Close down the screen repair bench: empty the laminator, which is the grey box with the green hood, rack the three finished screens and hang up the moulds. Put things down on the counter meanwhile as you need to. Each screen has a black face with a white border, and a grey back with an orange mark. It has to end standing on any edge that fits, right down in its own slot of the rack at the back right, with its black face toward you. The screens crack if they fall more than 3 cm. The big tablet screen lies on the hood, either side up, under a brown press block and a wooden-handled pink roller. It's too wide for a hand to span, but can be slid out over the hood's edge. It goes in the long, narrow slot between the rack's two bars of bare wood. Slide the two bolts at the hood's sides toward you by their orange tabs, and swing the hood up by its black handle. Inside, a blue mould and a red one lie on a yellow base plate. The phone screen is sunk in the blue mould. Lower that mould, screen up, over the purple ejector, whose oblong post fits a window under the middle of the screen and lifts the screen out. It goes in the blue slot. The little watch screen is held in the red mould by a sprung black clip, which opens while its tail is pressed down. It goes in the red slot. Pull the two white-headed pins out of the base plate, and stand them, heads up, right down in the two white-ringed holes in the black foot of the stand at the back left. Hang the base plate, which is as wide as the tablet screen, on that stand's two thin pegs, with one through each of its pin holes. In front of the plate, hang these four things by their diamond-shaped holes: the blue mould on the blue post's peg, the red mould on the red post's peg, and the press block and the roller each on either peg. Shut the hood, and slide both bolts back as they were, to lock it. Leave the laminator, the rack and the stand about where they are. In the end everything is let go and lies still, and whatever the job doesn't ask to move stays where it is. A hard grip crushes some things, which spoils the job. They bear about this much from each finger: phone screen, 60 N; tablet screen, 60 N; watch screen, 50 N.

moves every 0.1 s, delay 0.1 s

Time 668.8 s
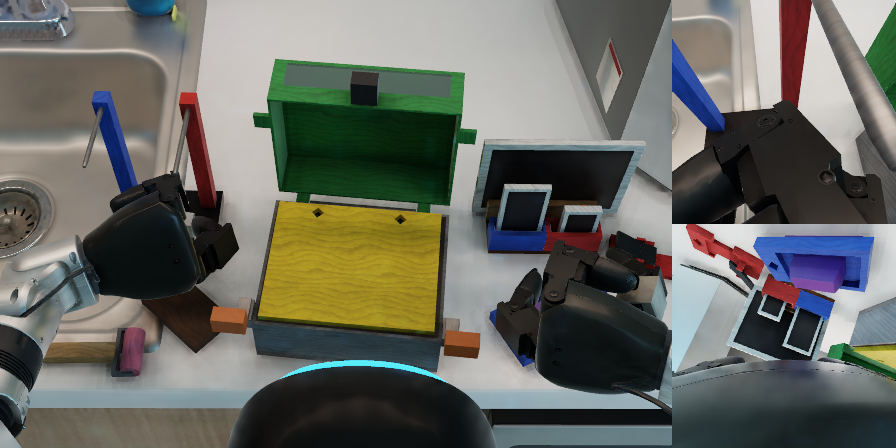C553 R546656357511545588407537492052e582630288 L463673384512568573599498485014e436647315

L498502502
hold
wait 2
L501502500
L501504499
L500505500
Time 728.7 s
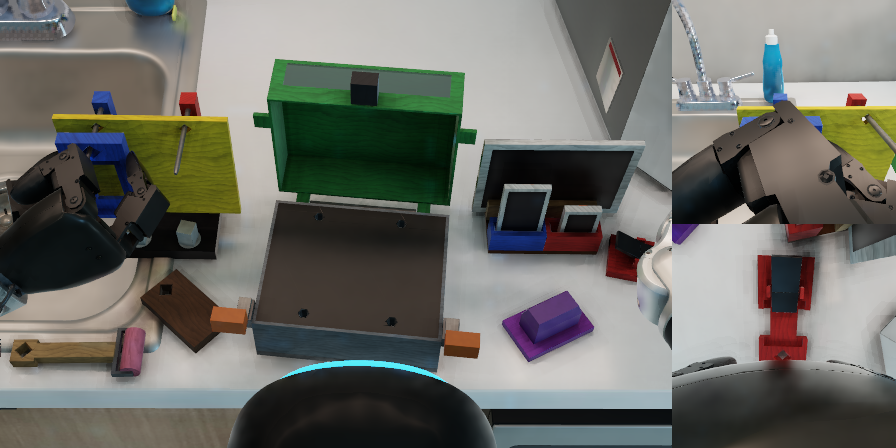C553 R583676375500600501519499598064e568639315 L448650382504523597600499497054e429641309

L499501507
L499500508
L499500506
L498502503
L499504501
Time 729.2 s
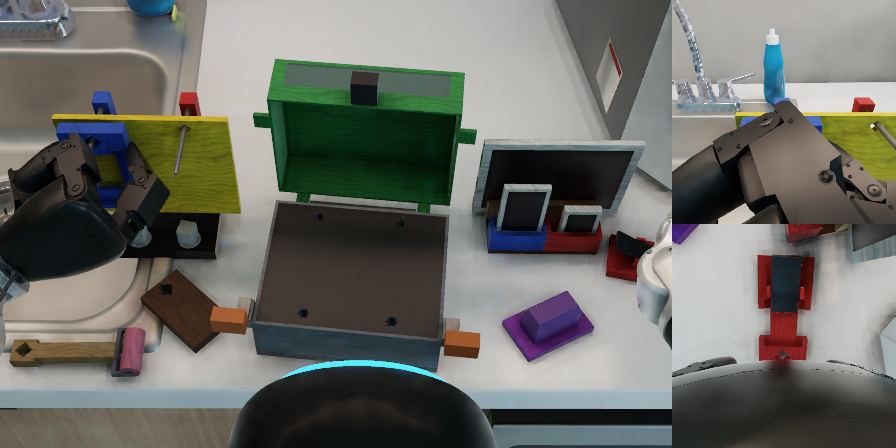C553 R583676375500600501519499598064e568639315 L447650385503524597600499497054e431642312

L500503501
hold
hold
hold
R500505501 L500500500500501501519
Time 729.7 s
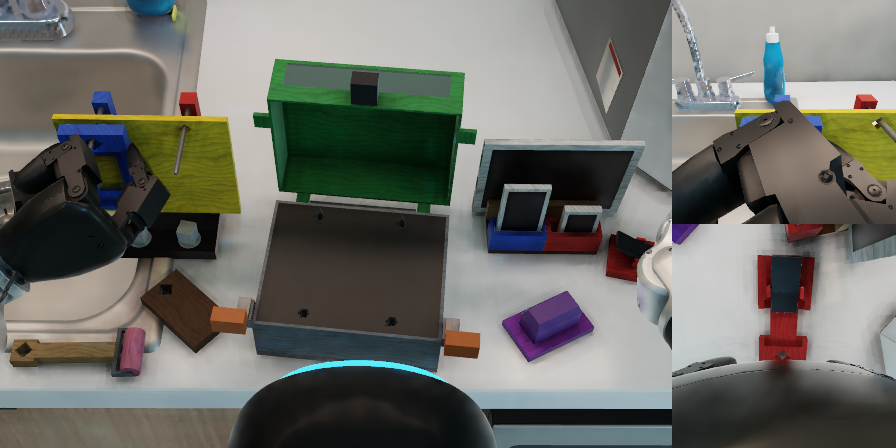C553 R583676375500600501519499598064e568639315 L447651385503524597600499497054e431643312

R500509501 L500500500500501501519
R500511501 L500500500500500500511
R501511499499500500500 L501500500500500500509
R500511499 L501500500500500500507
R500511499499499501500 L500500500500500500506
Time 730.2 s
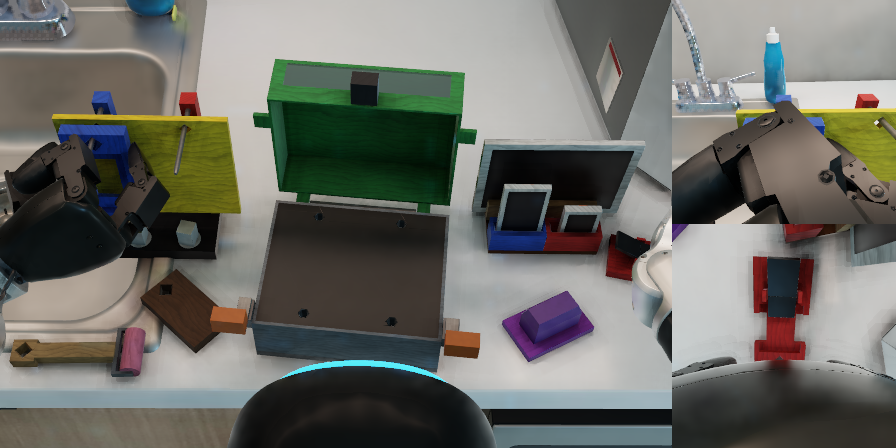C553 R583679376501600502518498598064e567640315 L447651386503524597600500497061e431643312

R500511499 L500500500500500500505
R500509499 L500500500500500500505
R500508499 L500500500500500500505
R500506499 L500500500500500500505
R500505498 L500500500500500500505
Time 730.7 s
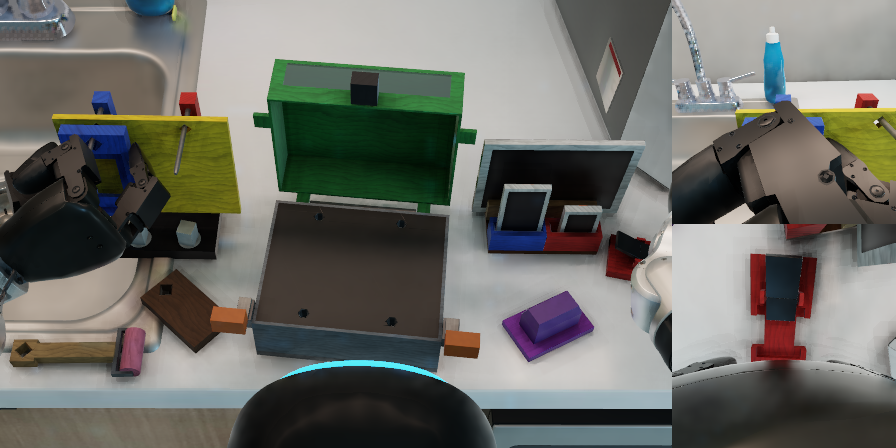C553 R583681376501600502517498599064e566642315 L447651386503524597600500497062e431643312

R499505498 L500500500500500500505
R499505498
R500504498499500501466
R499503499499500501466
R499502499499500500476
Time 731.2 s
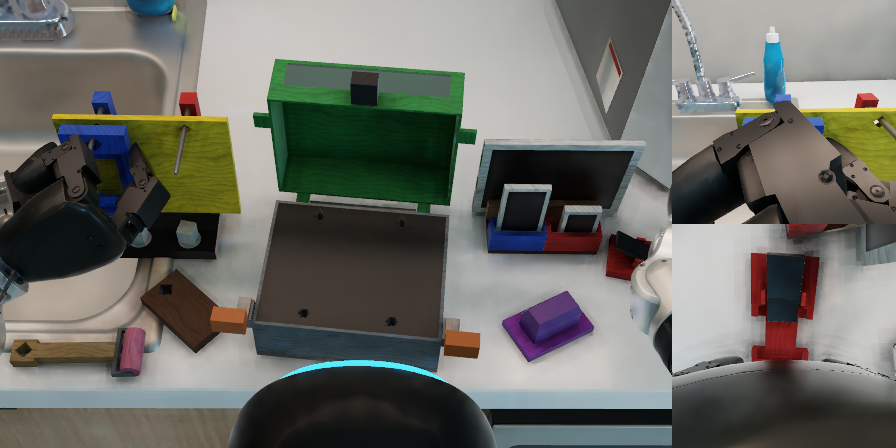C553 R583682376500600501517499599048e566642315 L447651386503524597600500497062e431643312

R501501499500500500489
R500501499500500500492
R500501499500500500492
R501501499500500500492
hold
hold
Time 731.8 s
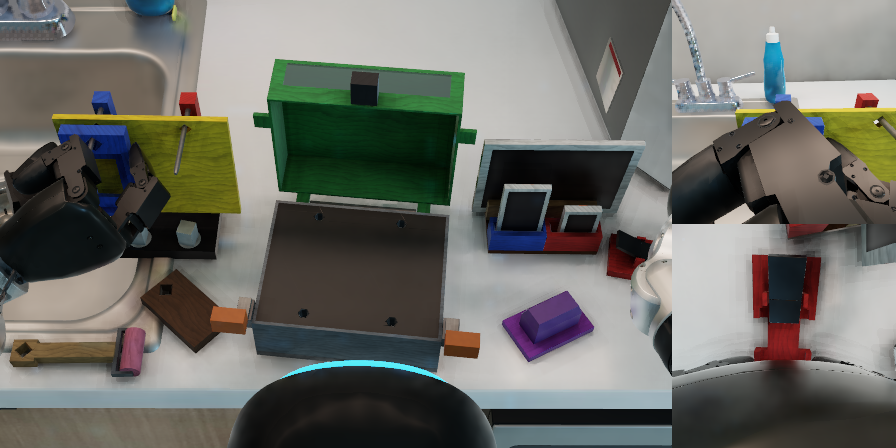C553 R583682376500600501517499599041e566642315 L447651386503524597600500497062e431643312

hold
hold
R500490499 L500499491
R500481499 L500498482
R495469496500495500490 L502498478
R491461494501489500490 L502496481
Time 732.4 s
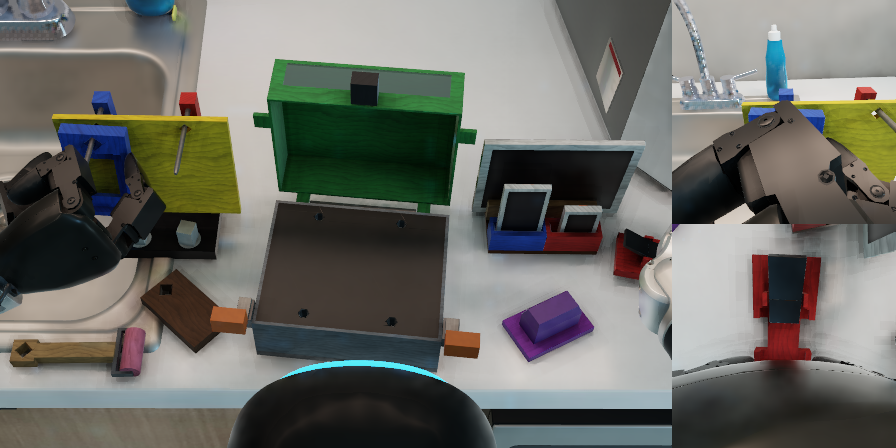C553 R584679374499600500518500598041e569640314 L446651382503525597600501497062e429641309

R487459491501484500490 L503496483
R477462492501480500490 L499502487497497495467
R469465493500478501490 L497507490492494491467
R471473496501482501490 L496507494492494491478
R468478499501481500490 L495509494490492490490
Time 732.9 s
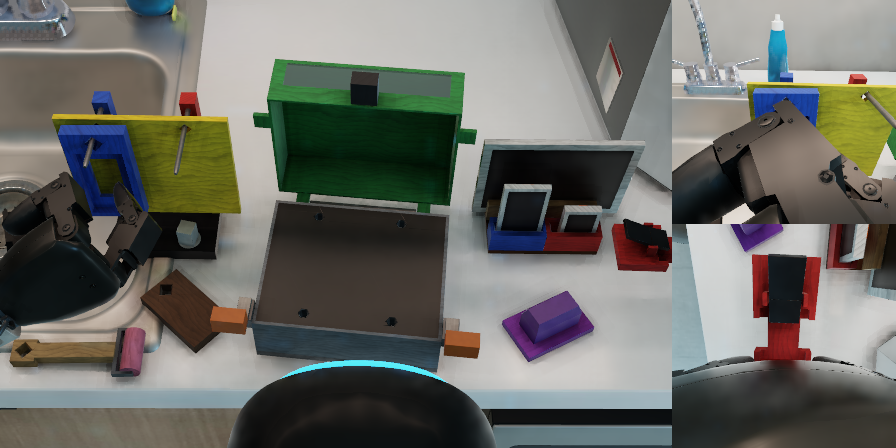C553 R578664370499600498496502600041e575630307 L446653376501529596600496500040e425639303

R463480500501479500490 L493512494488491488500
R458481501501476500490 L492513492486489486500
R457484501502475500490 L492513492485489486500
R457488500502475500490 L492512492485489486500
R456489500502475500490 L493513493485489486500
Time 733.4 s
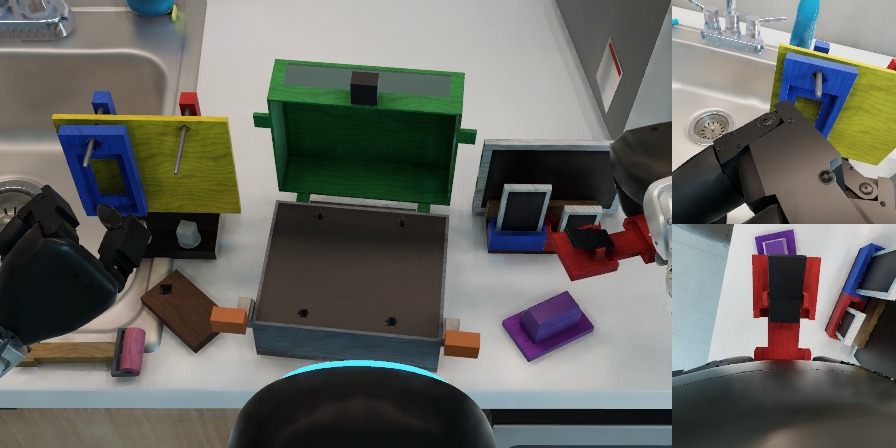C553 R563659369499600495465504594041e576627306 L443658373494548588597481517034e423637299

R456489500502475500490 L493513493485489487500
R457490500502475500490 L493513493485489487500
R459491499503475501490 L493512493485489487500
R460492499503475501490 L493512493485489487500
R460493499503475501490 L494511493484489487500
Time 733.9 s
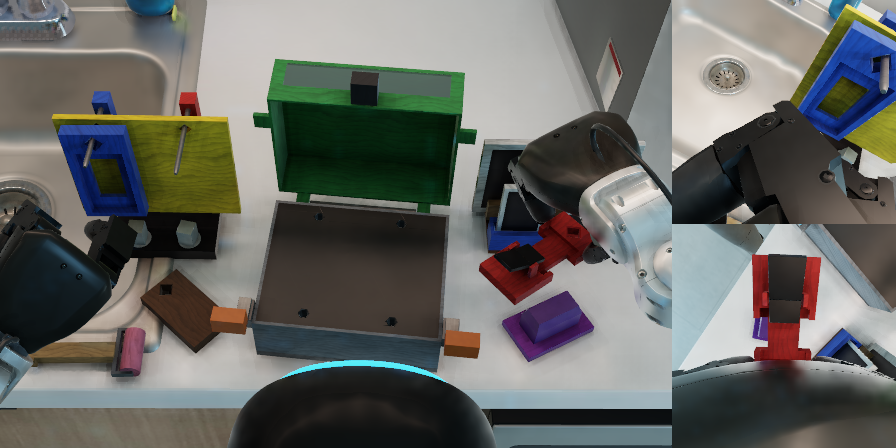C553 R546658368500600494434505575041e574627309 L440664370491568573587470538034e422635296

R459493500503475501490 L494510493484489487500
R462495501503476501490 L495509494484489487500
R462497501503476501490 L495508495485489487500
R463499502503477501490e484508516 L496507496485489487500
R463500502503477501490e482508517 L496505496485489488500
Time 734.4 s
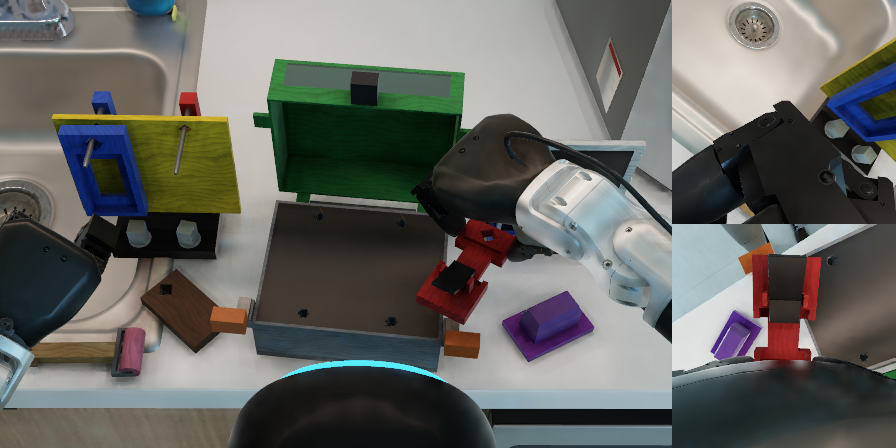C553 R529659368501600494411503545041e569629315 L438668368494585553573467560034e422633295

R463499504503477502490 L497504496485489488500
R464499504504477502490 L497504495485489488500
R464501503504476502490 L497504495486489488500
R463504501503476501490 L496504495486488488500
R470503501503481501490 L497504494486488488500
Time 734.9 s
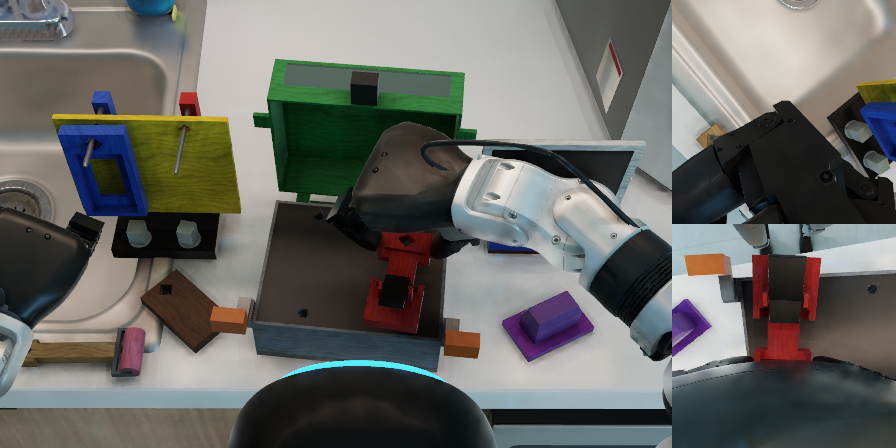C553 R512662369500600497401500511041e560632322 L436671366503595531555473579034e422631295

R477501500502485501490 L497503494485489488500
R482499500502488501490 L497503494486489488500
R480499499502488502490 L496503494486488488500
R486502500502492502490 L495503493486488488500
R493505501502496501490 L495503493486488488500
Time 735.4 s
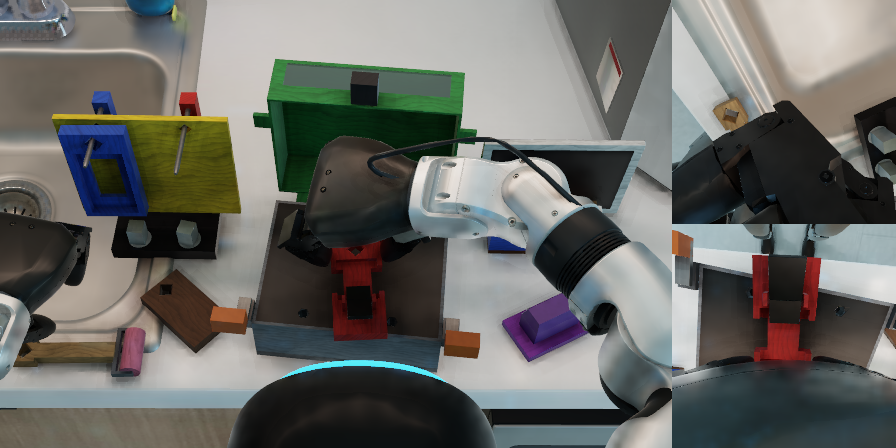C553 R503665369500600498401500489041e551632326 L436674362517598509537485592034e422630295

R497506502 L495503493486488488500
R496507501 L495503494486488488500
R496503501 L497501496491491492500
R496499501 L497501496492492493500
R496500500 L497502495492492493500
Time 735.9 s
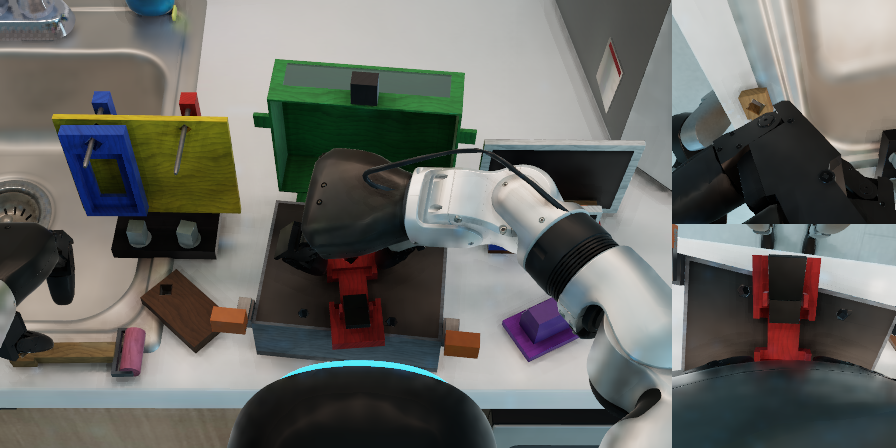C553 R502668369500600499401500487041e550633327 L435676359532594492521501598034e422630296

R496500500 L497502497492493493500
R497500500 L497502497492492493500
R497500499 L497503496492492492500
R497501499 L496503495492492492500
R497501499 L497501498495494495500
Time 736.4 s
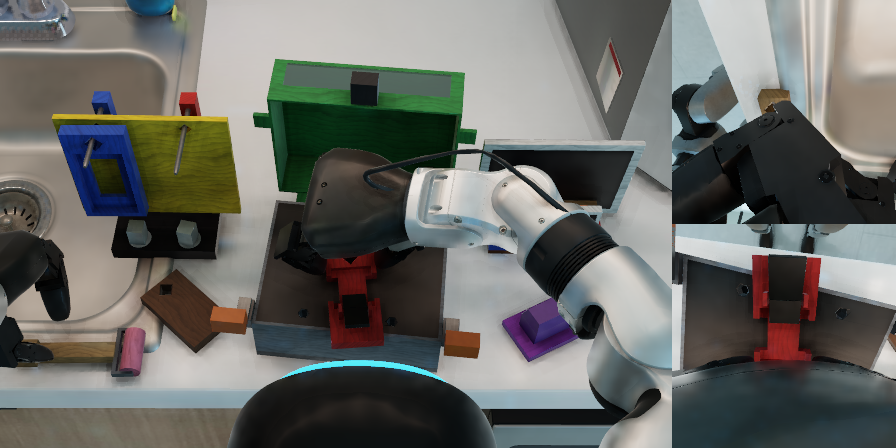C553 R502668369499600500401499487041e550633327 L435678356543589483511513598034e423631297

R497500500 L497500500498497498500e500506500
R498500500 L498499502e500505499
R498501499 L497498502
R498500499 L497496502
R498500499 L497498501
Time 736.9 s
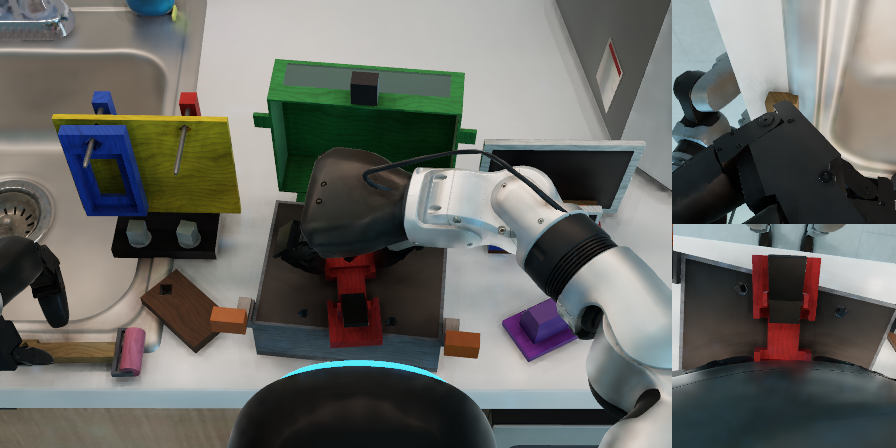C553 R502668369499600500401499488041e549633327 L434679356547586481508517598034e423632297

R498500499 L497498501
R498500498 L498499501
R498500498
hold
hold
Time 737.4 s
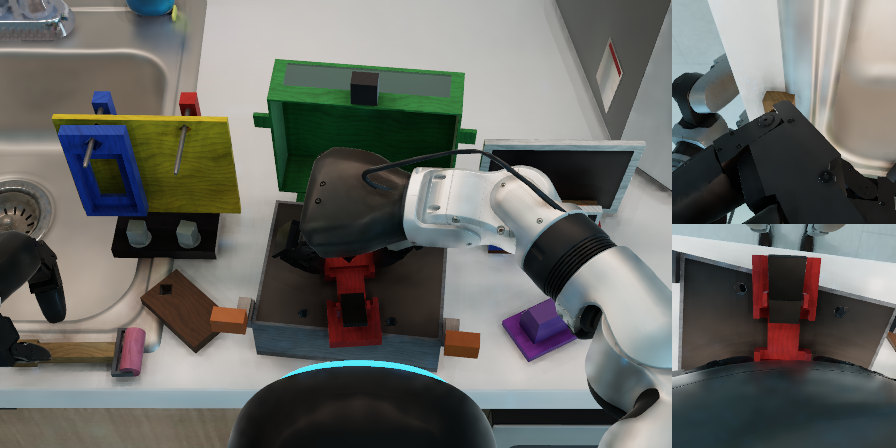C553 R502668369499600500401499488041e549633327 L434678356546587482508516598034e423632297

hold
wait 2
R499500499500500500522 L500505499
R499500499500500500522 L500509498
R499500499500500500515 L500510499
R499497501500500501511 L501509499
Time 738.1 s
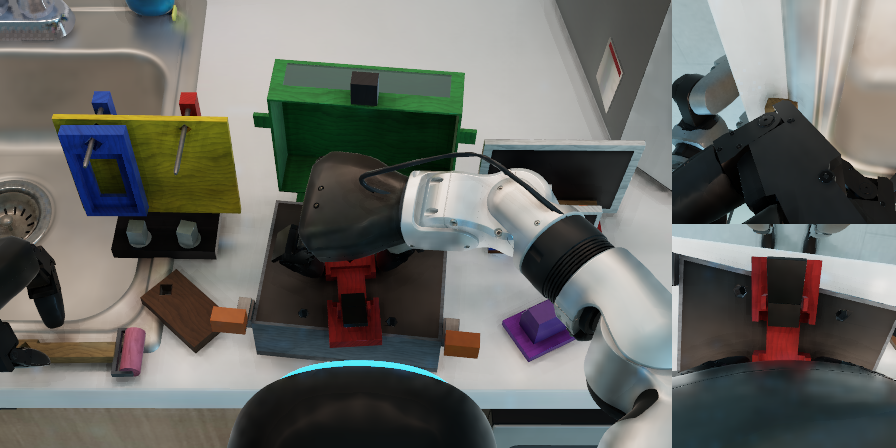C553 R502669369501600499401500487047e549634327 L433680356546587482507516598034e423633297

R500498501500500501508 L501509499
R500498501500500501507 L501510499
R499498500500500501506 L502509499
R500498501500500501505 L501507499
R500498501500500501505 L501506499
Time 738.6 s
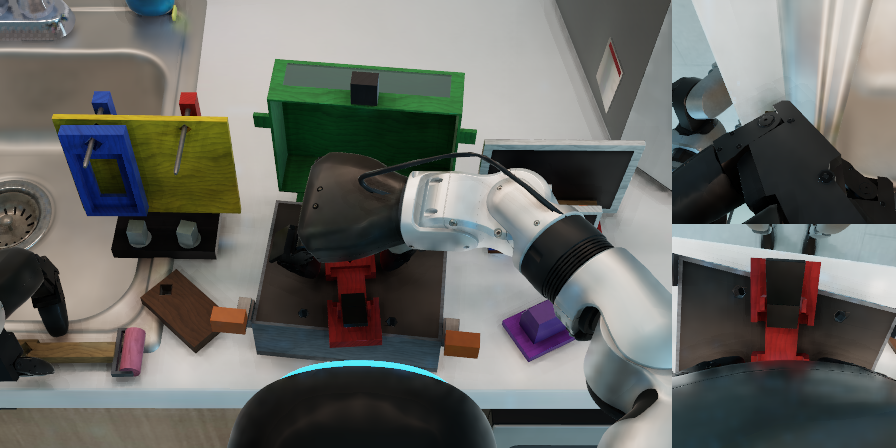C553 R501669369500600499401500487053e549634327 L433683355546587482507516598034e423634297

R500498501500500501505 L501505500
L502504499
L502504499
L502503499
L501503499499500500468
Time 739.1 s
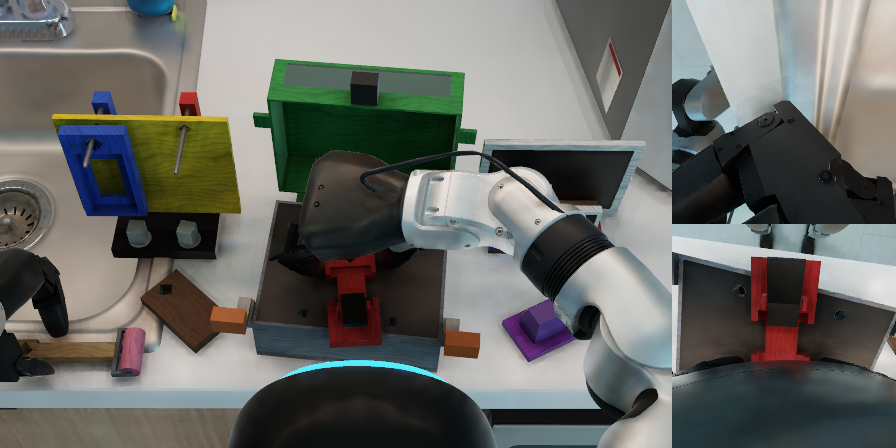C553 R501669369499600499401499487053e549634327 L433683356546587483508515599034e423634297

L502504499499500500468
L501502499499500500480
L501501499500500500489
L501501499500500500490
L501501500500500500490
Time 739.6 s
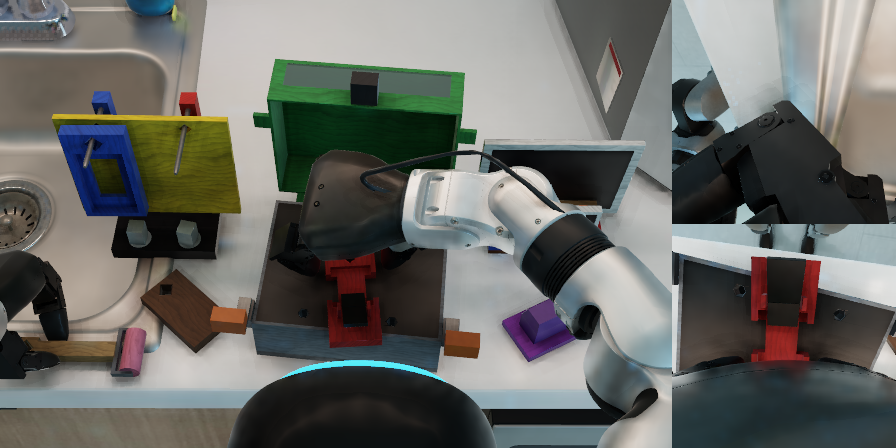C553 R501668369499600499401499487053e549633327 L434684356546587482507516598015e423635298

hold
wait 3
R500485500 L500490499
R500471499 L500480499
R513473493498504501500 L502479502503504503490
R527484486495507502500 L501481508508507506490
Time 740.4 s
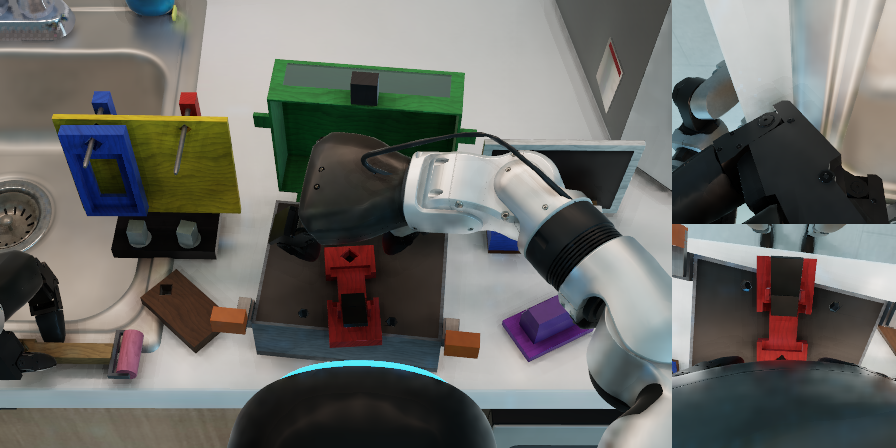C553 R502662369500600500401500488053e551631326 L433682355545587481507518598015e422633297

R528491484494507503500 L500485508510508509490
R526492482494507503500 L499485509511509510490
R529492482494508504500 L499485508511510510490
R529493483494508503500 L498486508510509510490
R528493482494507503500 L498486507511509510490
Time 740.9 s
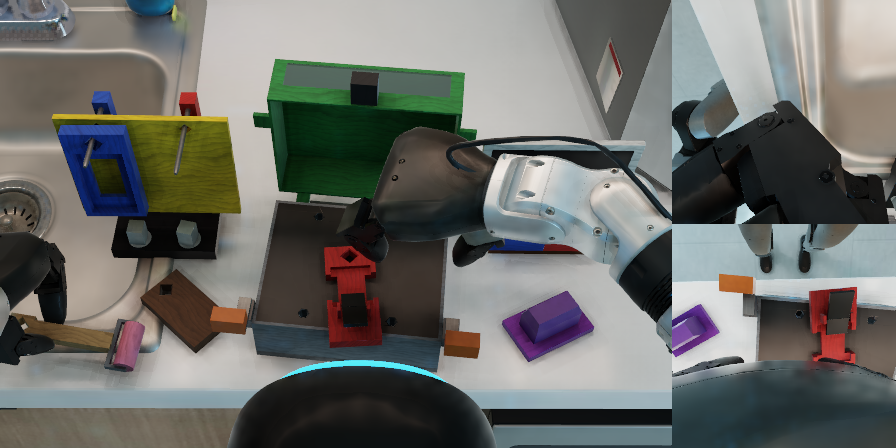C553 R517658363495600493400495503053e565629319 L434677357533593487518507598015e422631296

R529492482494507503500 L499487507511510510490
R531493485495508503500 L498487506510509510490
R521495487496506503500 L499487506511510511490
R516497489496504502500 L498486506513512513490
R515498490496504502500 L498485506514513514490
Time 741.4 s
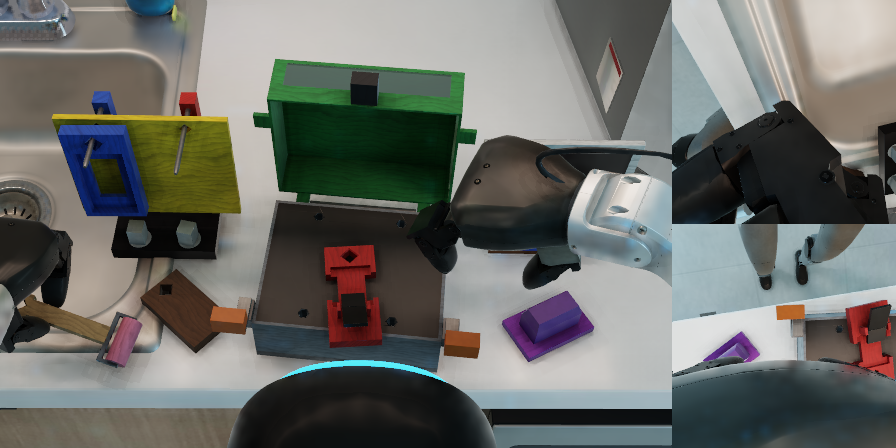C553 R530654357490599487402492515053e574627309 L434673360519598498532496595015e422629295

R516498491496504502500 L498485506514514514490
R516498491496504501500 L499485505514514514490
R516498491496504501500 L499486505515514514490
R517498491497504501500 L499487504515514514490
R517499491496504502500 L499488504515513514490
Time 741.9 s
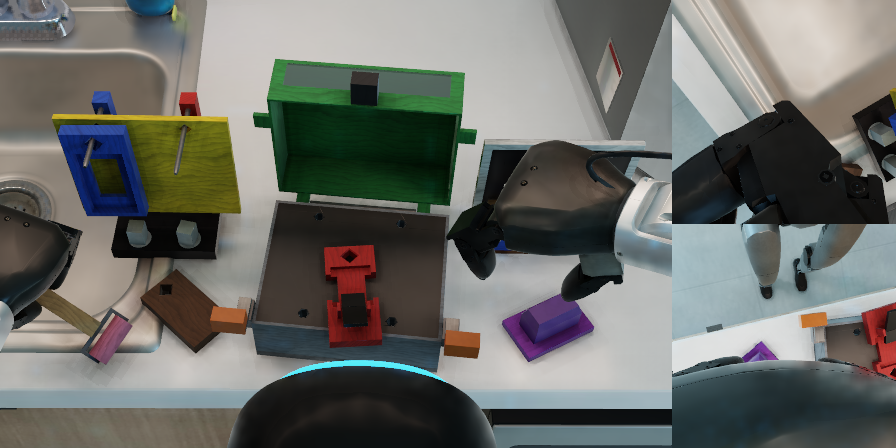C553 R537652353486598484403490523053e577625303 L433669362502599517552484584015e422627292

R516499491496504502500 L499489504514513514490
R516498492496504502500 L499489504514513514490
R517498492496505501500 L498488504514513514490
R518498492496505501500 L499488504514513515490
R519499492496505501500 L499488506514513515490
